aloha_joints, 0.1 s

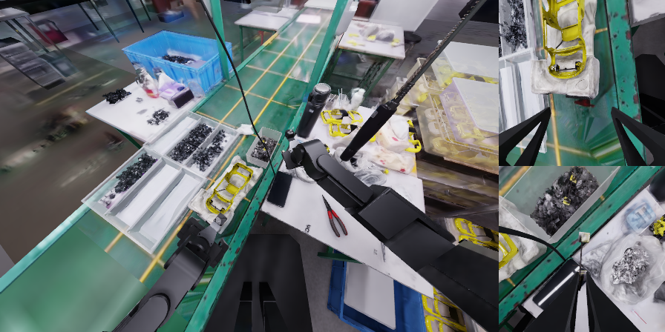R joints -22 24 44 -98 -28 -25 77, 534 -133 97, 34 10 -93, 32 -95 1, 11. L joints -33 -26 -31 131 -16 5 -69, 263 164 98, 48 2 -88, -53 -79 -31, 93. Torso joints 40. Base. Camera 220 25 599, 51 1 -86, 1 -100 -1
[-0.573, -0.455, -0.544, 2.279, -0.275, 0.095, -1.201, 0.93, -0.385, 0.421, 0.773, -1.712, -0.495, -0.435, 1.348, 0.11, 0.040, 0.000, 0.000, 0.000]

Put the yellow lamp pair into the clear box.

[-0.573, -0.455, -0.544, 2.279, -0.275, 0.095, -1.201, 0.94, -0.434, 0.346, 0.804, -1.641, -0.450, -0.526, 1.345, 0.00, 0.040, 0.000, 0.000, -0.002]
